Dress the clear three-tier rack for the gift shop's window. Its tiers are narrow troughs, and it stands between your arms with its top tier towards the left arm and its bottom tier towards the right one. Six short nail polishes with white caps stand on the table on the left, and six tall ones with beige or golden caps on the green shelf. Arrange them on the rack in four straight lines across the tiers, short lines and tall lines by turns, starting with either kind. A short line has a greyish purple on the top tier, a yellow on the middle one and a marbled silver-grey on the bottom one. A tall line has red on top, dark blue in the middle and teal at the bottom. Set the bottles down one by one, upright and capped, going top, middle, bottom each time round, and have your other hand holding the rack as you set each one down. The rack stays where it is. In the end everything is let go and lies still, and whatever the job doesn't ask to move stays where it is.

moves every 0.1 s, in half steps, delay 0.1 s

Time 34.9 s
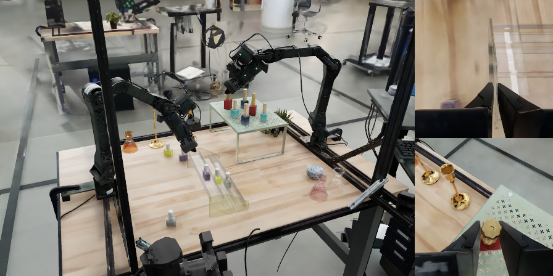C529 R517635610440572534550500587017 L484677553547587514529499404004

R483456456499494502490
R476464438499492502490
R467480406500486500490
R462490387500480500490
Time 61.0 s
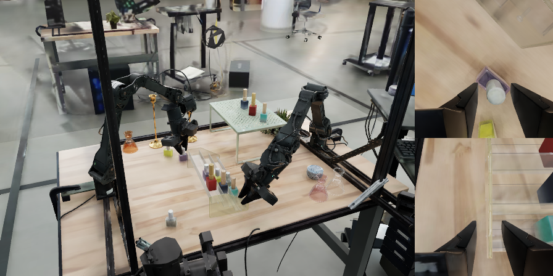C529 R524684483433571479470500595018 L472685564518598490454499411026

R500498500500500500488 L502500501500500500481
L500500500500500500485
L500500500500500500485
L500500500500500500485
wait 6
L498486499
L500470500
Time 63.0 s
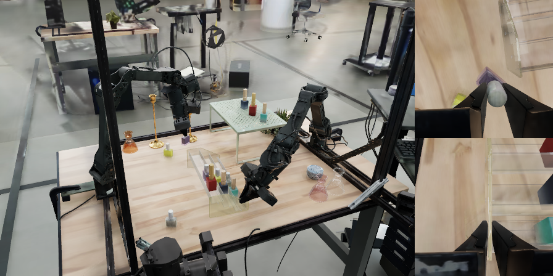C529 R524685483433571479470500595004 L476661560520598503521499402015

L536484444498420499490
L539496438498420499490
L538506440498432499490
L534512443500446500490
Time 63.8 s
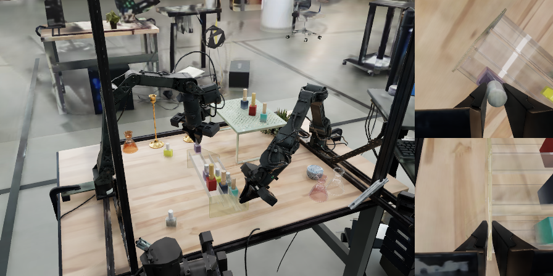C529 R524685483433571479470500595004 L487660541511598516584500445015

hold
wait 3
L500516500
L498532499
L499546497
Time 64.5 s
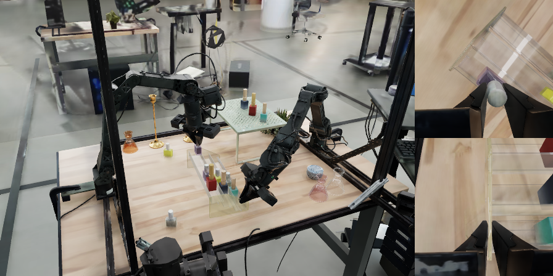C529 R524685483433571479470500595004 L487662540510598516584500446015

L501550498
L500538500
L500524500
L501510498
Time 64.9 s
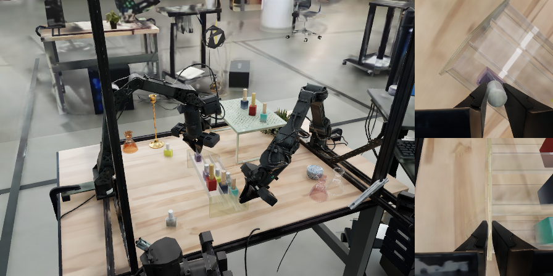C529 R524685483433571479470500595004 L487670540510598516584500446015

L501504498
hold
hold
L500502500500500500517
L500500500500500500517
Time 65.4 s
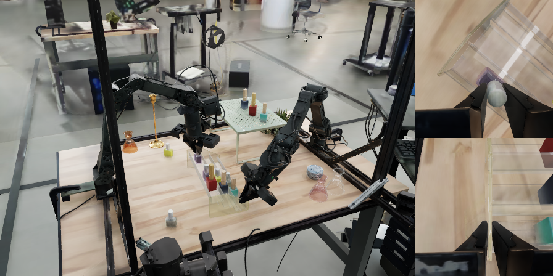C529 R524685483433571479470500595004 L487671540510598516584500446016

L500502500500500500514
L500498500
L496486498
L497470497
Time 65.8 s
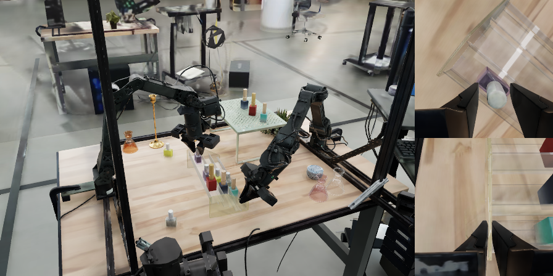C529 R524685483433571479470500595004 L487671540510598516584500446031

L494458500
L490454504500498500500
L470460526498496499515
L451470547497492501515
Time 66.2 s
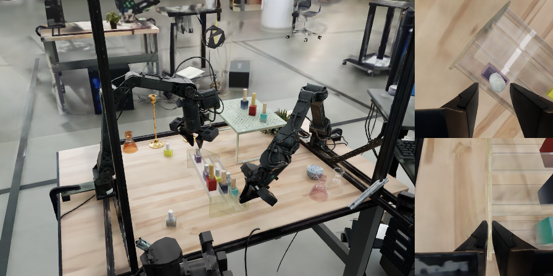C529 R524685483433571479470500595004 L485663541510598516584500446034

L431492569497490501509
L420506579497486503500
L413534590497484503500
L414550592495482502500
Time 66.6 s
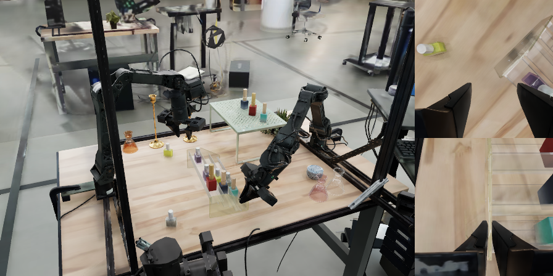C529 R524685483433571479470500595004 L471662555508599515588500453045

L420554584495486502500
L428544574497488503500
L450530553499494502500
L466520536
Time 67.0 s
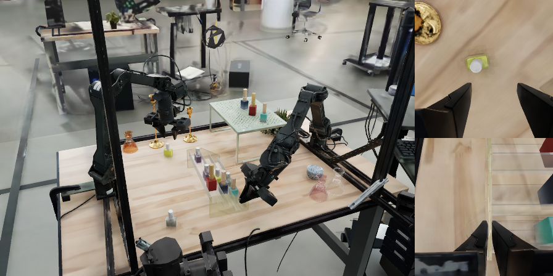C529 R524685483433571479470500595004 L456671571505599512593500462045

L487510516
L496504505
hold
hold
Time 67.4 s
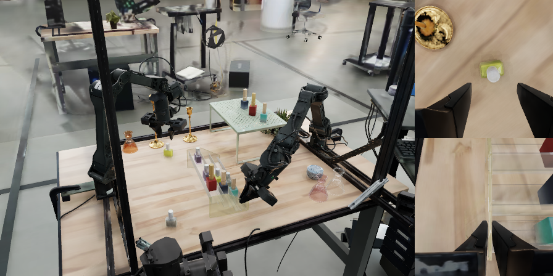C529 R524685483433571479470500595004 L453673574505599512592500462045

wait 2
L501514503
L503530503
L502548505498498499486
L504558506498500499486
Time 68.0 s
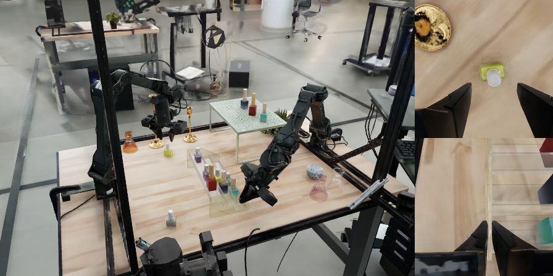C529 R524685483433571479470500595004 L453677574505599512593500462043

L504546506500500500491
L500532504
L501514503500500500468
L500506500500500500468
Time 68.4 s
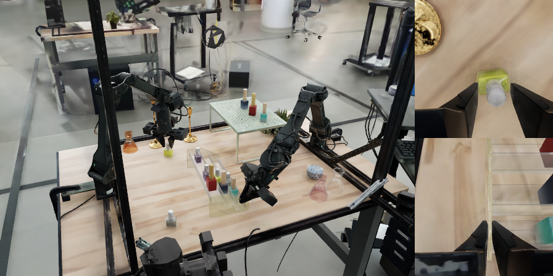C529 R524685483433571479470500595004 L454685575505599512593499463025

L500500500500500500481
L500500500500500500485
L500500500500500500485
L500500500500500500485
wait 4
L500486500
L500474500
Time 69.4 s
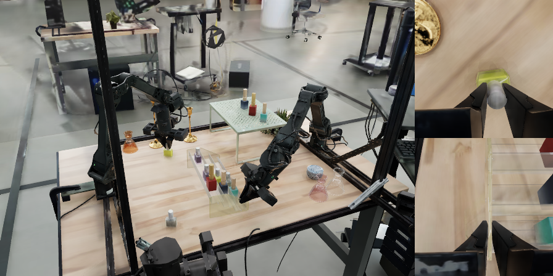C529 R524685483433571479470500595004 L454686575505599512593499463015

L514460493500506500490
L528454485500512500490
L550440473500526500490
L564430466500540500490
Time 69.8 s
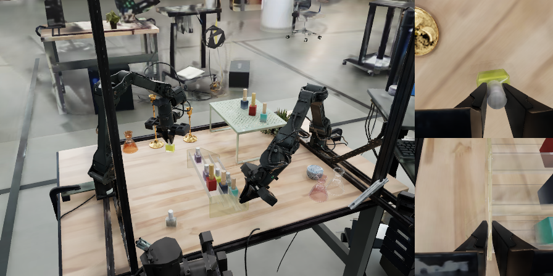C529 R524685483433571479470500595004 L458678573506599511590500457015

L575428460502554501490
L582430458502562501490
L586444453500566500490
L588452450500568500490
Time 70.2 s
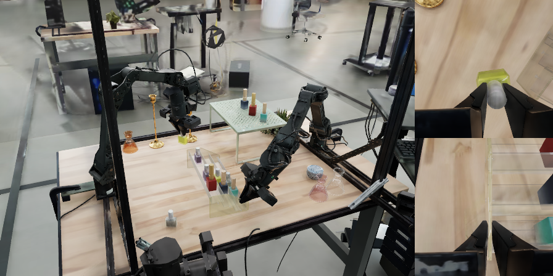C529 R524685483433571479470500595004 L474664566510599509568500427015

L586470443500564500490
L584480437500560500490
L570498429500548500490
L556508428500538500490
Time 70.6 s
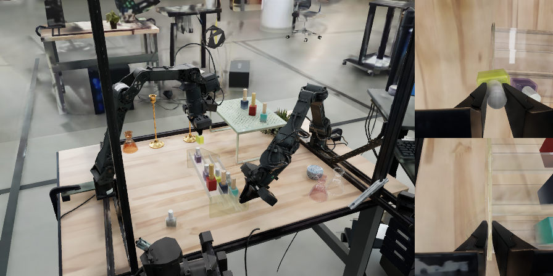C529 R524685483433571479470500595004 L491658554513599503531499405015

L535516441500524500490
L522514457500514500490
L510508480
L502502494
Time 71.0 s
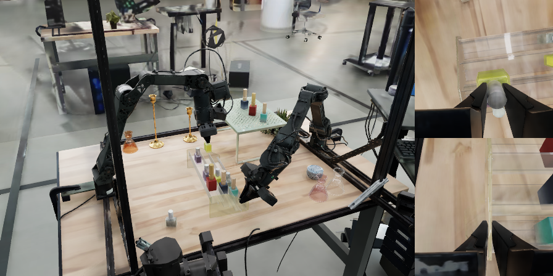C529 R524685483433571479470500595004 L497661543513599501516499401015

hold
hold
hold
hold
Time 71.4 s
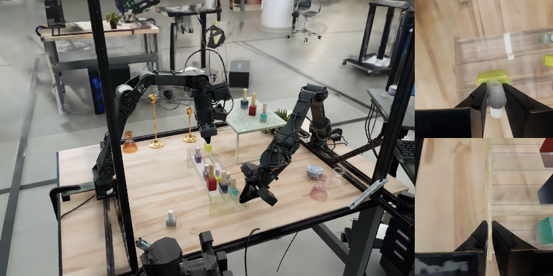C529 R524685483433571479470500595004 L498661543513599501516499401015

L500512500
L500524500
L502538501
L502544501
L501548498
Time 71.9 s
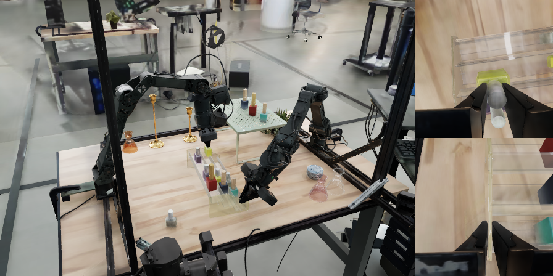C529 R524685483433571479470500595004 L498666543513599501516499401015

L501546498
L502542501
L501536503
L499526502
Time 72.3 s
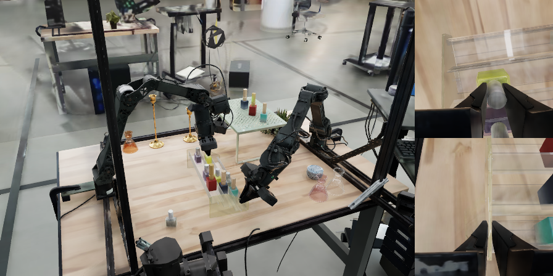C529 R524685483433571479470500595004 L498675542513599501516499401015

L500518500
L500508500
L500504500
hold
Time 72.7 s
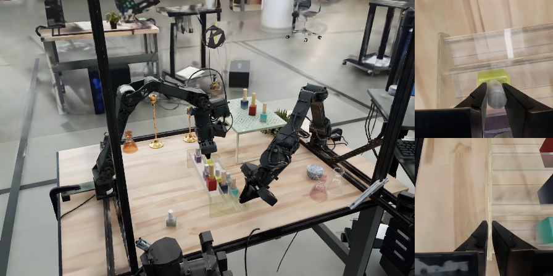C529 R524685483433571479470500595004 L498678542514599501516499401015

hold
L500502500500500500517
L500502500500500500517
L500500500500500500515
hold
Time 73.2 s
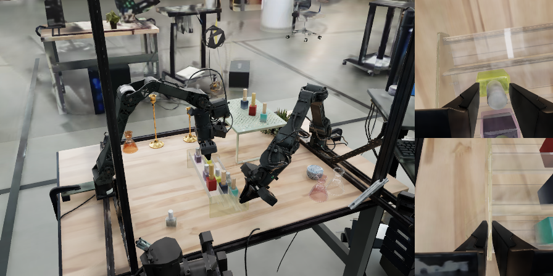C529 R524685483433571479470500595004 L498678542514599501516499401030

L500486500
L498474499
L495452496500498500514
L494436493500496500514
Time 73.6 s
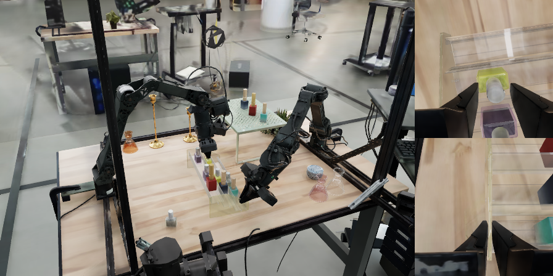C529 R524685483433571479470500595004 L497675542513599501516499401034

L490438477500490500509
L487446462500486500500
L481462436500478500500
L478472417500470500500
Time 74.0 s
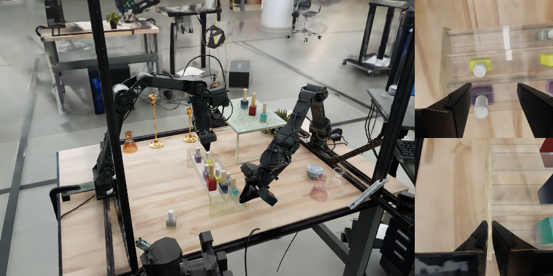C529 R524685483433571479470500595004 L495663537513599502523499403045

L470490399497460501500
L467500391498452499500
L462514392497446501500
L463518396498442499500
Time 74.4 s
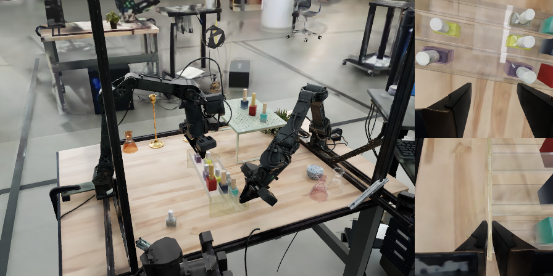C529 R524685483433571479470500595004 L489661517511599506550500413045

L461524402498442499500
L458526403498442499500
L455530404497444501500
L455530404499444502500
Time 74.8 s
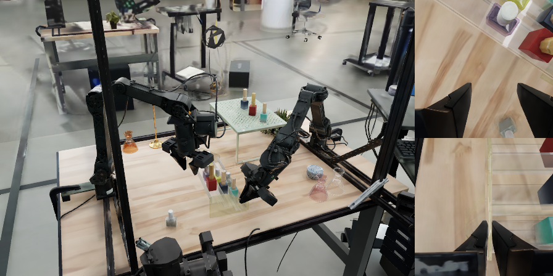C529 R524685483433571479470500595004 L481666497508599510580500440045

L455528399499446502500
L455526395500450500500
L461522406498462499500
L465520416497472501500
